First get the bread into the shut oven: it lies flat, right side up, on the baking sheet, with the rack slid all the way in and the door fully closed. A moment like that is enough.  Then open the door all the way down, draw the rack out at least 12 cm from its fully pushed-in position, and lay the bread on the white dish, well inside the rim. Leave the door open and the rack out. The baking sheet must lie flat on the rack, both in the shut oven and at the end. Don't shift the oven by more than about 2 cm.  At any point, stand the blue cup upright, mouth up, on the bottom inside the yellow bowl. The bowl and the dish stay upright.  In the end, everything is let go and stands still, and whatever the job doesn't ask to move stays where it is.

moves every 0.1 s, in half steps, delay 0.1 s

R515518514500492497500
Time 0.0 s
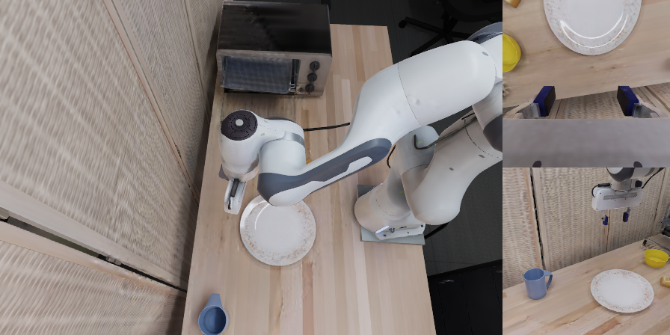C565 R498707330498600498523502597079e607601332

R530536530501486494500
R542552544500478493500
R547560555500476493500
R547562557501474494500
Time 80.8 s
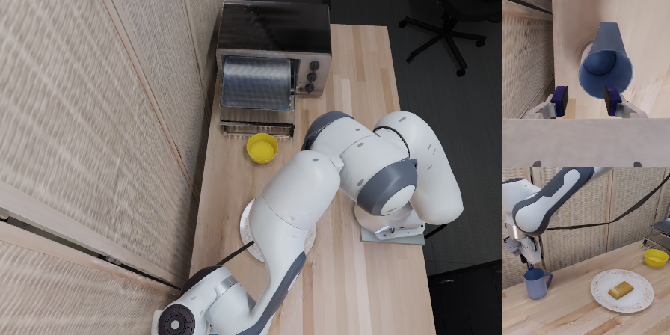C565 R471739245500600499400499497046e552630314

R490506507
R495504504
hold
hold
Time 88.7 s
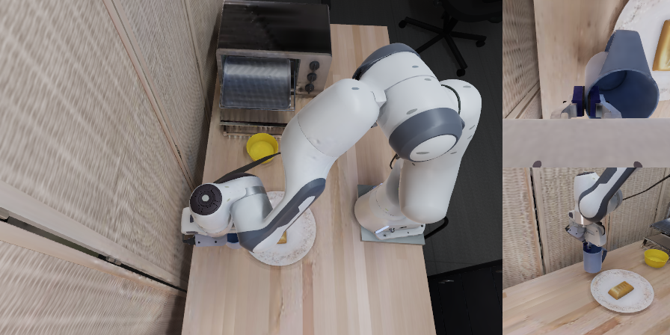C565 R483738308502600501400502497004e571611334

R529484588495498506497
R528484589496500508497
R528484589496500508497
R528484589498500507497
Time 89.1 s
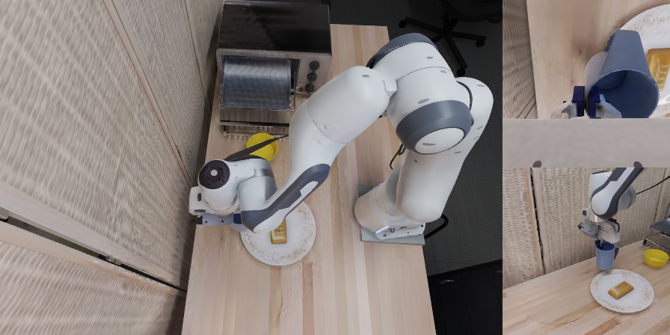C565 R488738324502600501400502497004e576609336

R526484587498498507497
R525484588498498507497
R524484587498498507497
R525484588498498507497
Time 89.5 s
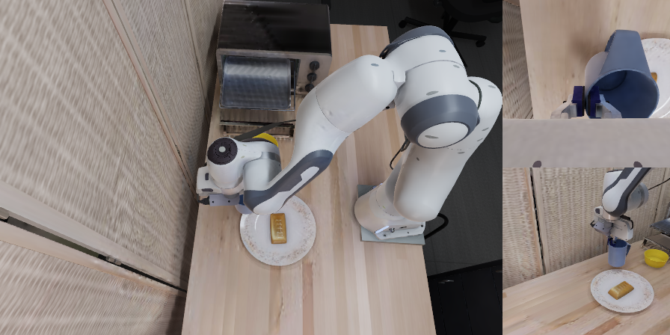C565 R492737338503600501400503497004e580607338

R522486588496498508497
R522486588497498510497
R523486590499498508497
R523486590499500508497
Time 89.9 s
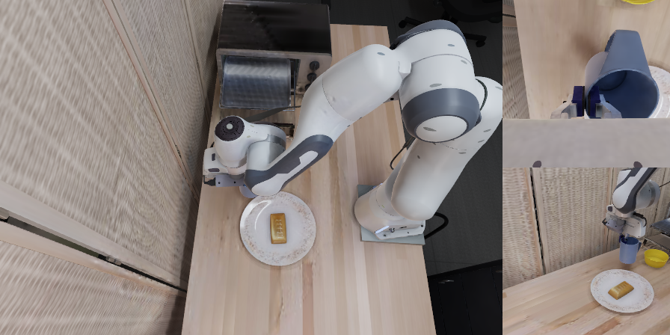C565 R495737352502600500400502496004e583607341

R524486587499500508497
R522486588499498508497
R522486588499498508497
R522486588499498508497
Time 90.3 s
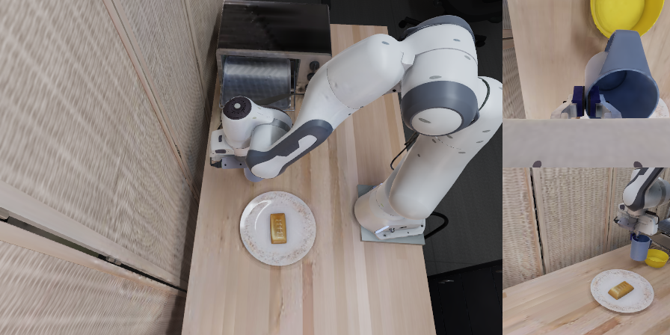C565 R499737367502600500400502496004e584606343

R518486583499498508497
R516486573499498508497
R509486560498498507497
R500486537498500507497
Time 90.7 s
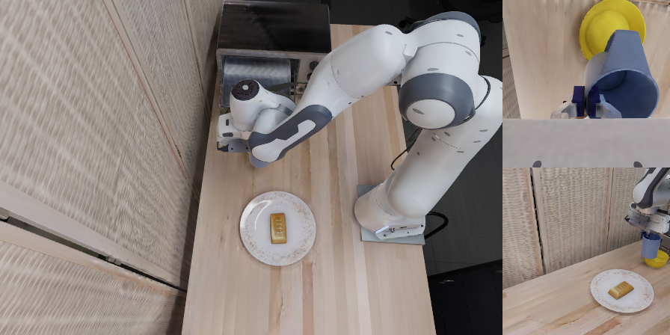C565 R504737379502600500400502496004e585606346

R495484531500500507497
R493486528499498506497
R494486529499498506497
R494488529499498506497
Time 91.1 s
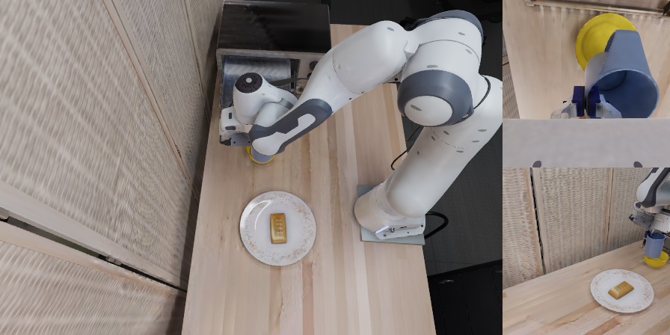C565 R505736383501600500400501497004e586606347

R496488528499498506497
R494490526499498506497
R493490525499498506497
R493490525499498506497
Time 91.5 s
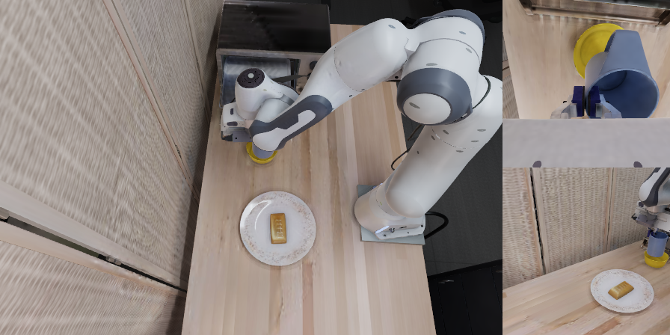C565 R506736386501600500400501497004e586606347

R491490519499498506497
R491492514
R487492509
R488492507
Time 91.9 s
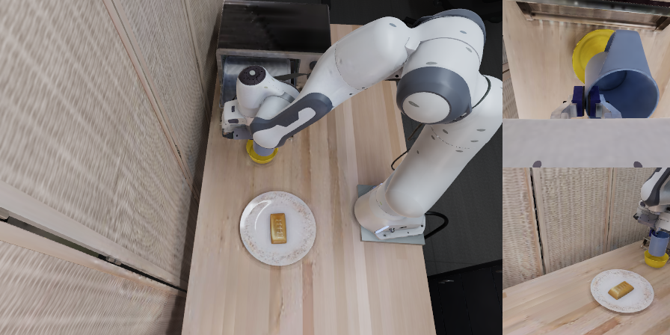C565 R506736387501600500400501497004e586606348

R488492507
R488492507
R489494505
R492496506
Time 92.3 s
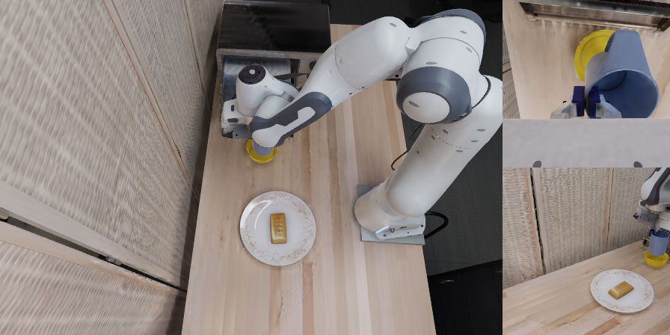C565 R505735388500600500400500496004e586606348

R495498504
hold
hold
hold
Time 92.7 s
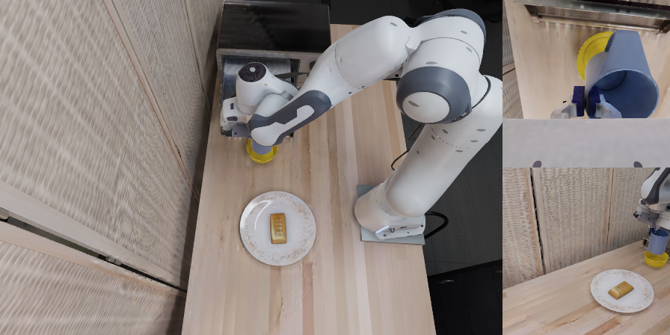C565 R504735388499600500400499496004e586607348

hold
R502526499
R500548500
R502550499
R503560500
R503560500
R503556500
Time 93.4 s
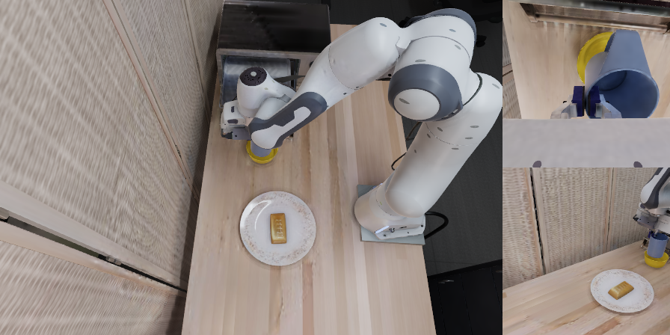C565 R504741389498600499400498497004e583608351

R502546499
R500540500
R500534500
R500530500
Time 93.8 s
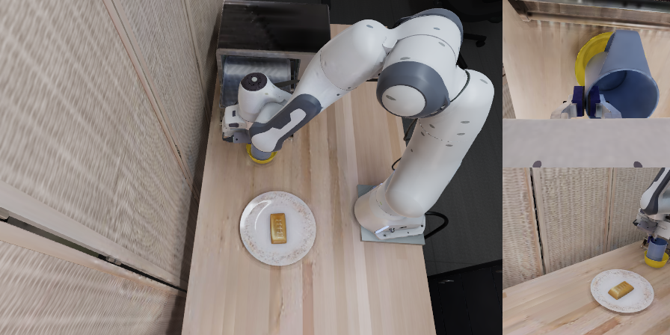C565 R505746389497600498400497497004e580610353

R498524501503496498497
R497524500505496496497
R497526500505496496497
R497528500505496496497
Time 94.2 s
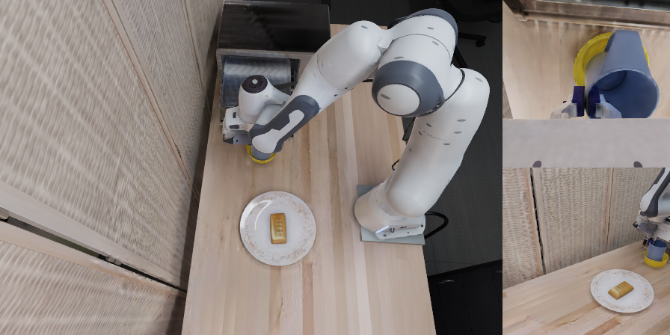C565 R505749389497600498400497497004e579611355

R497526500
R496520498
R496516498
R494512499
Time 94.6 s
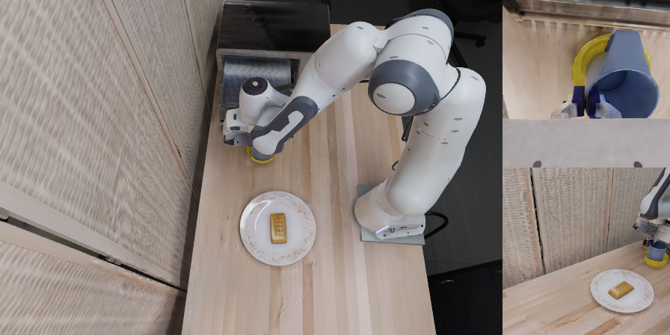C565 R505751389498600497400497497004e578612355

R494510499
R494510499
R493510498
R496508498
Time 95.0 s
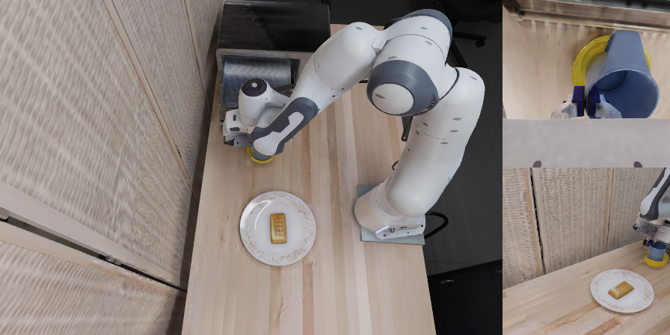C565 R505751389498600499400498495004e577612355

R497506500
R500506500
R500506500
R500506500
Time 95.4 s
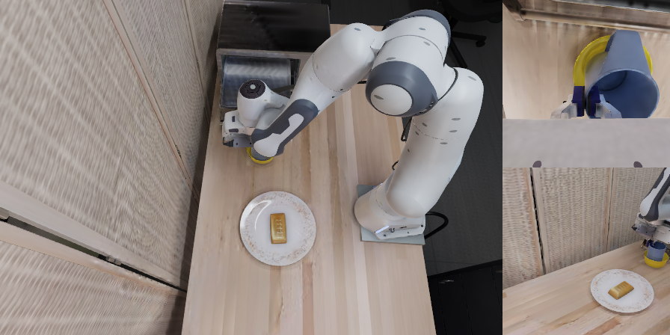C565 R505751389499600500400499496004e577613355

R500504500497500500531
R500504500497500500531
R500504500498500501521
hold
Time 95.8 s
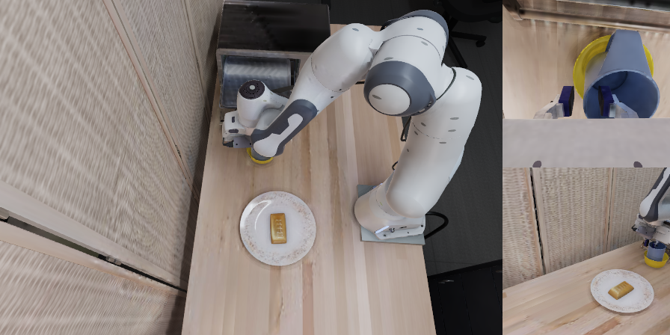C565 R504753388499600499400499496033e576613356

R501494502
R503492500
R503492500
R503462500
R504432499
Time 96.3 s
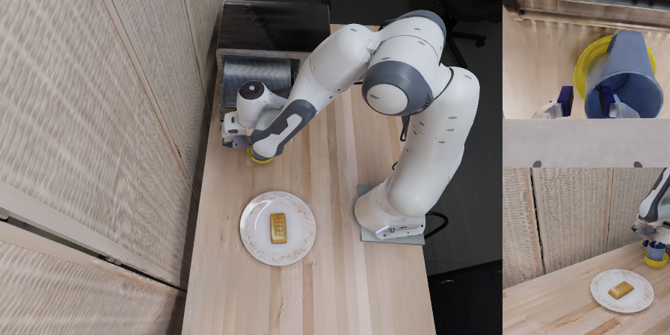C565 R504753389499600499400499496033e577613356

R506402498
R510382493
R512370489
R515368487
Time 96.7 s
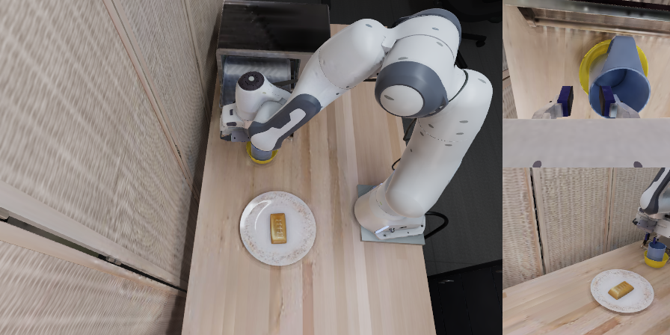C565 R503740390498600500400498496033e582609351

R515404487
R515440487
R514474485
R514494485495500496500
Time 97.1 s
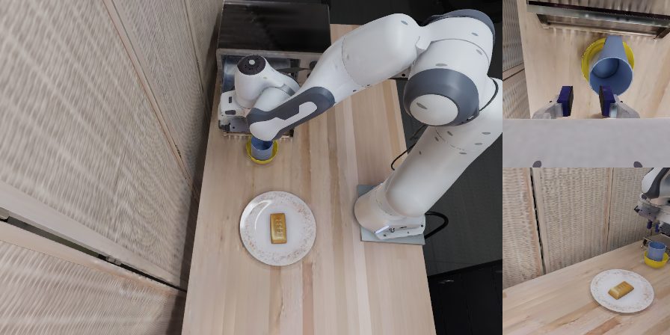C565 R503728390497600502400497496033e589605346

R514500485495500496500
R512500486495500496500
R509498489
R507496492
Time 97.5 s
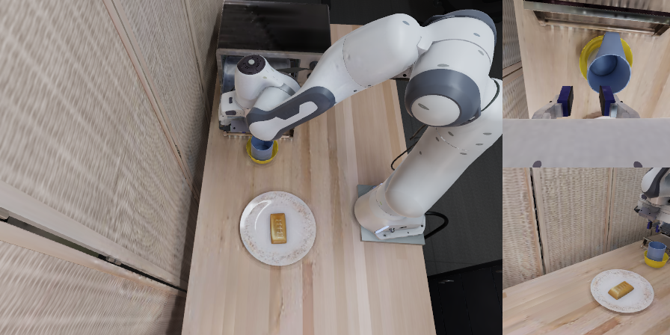C565 R504729389499600500400499496033e589605345

R505494496
R504494499
R504494499
R503494500
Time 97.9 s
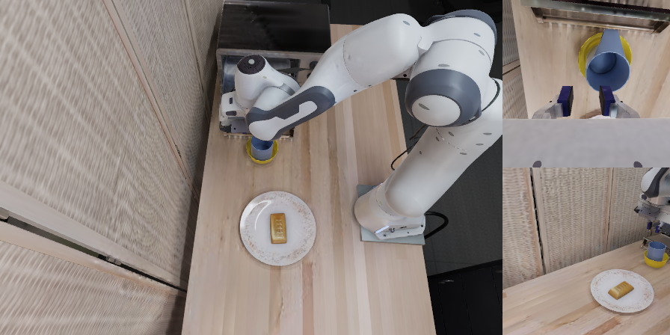C565 R504729389499600499400499496033e590605345

R502496499
hold
hold
hold
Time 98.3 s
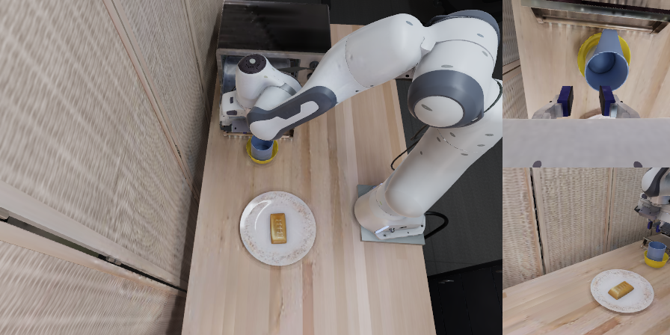C565 R505728389499600499400499496033e590605345

hold
hold
hold
hold
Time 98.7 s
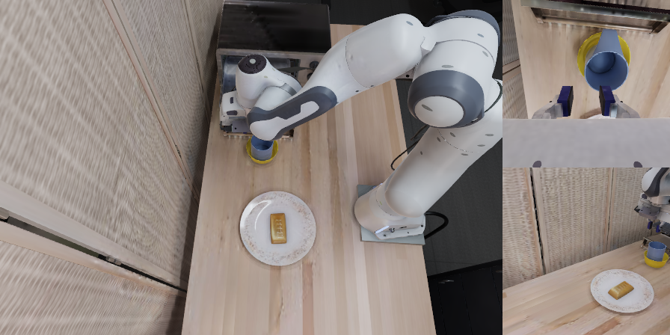C565 R505728389499600499400499496033e590605345

hold
hold
hold
hold
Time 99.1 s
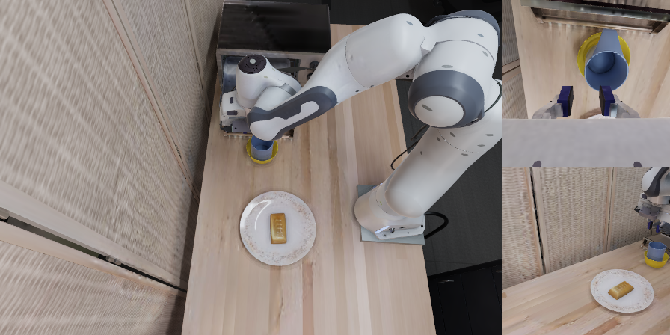C565 R505728389499600499400499496033e590605345

hold
hold
hold
hold
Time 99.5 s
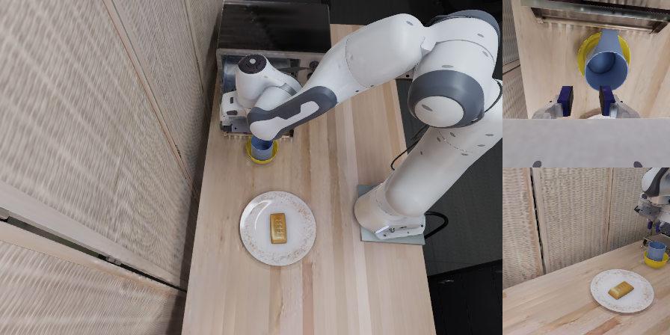C565 R505728389499600499400499496033e590605345

done
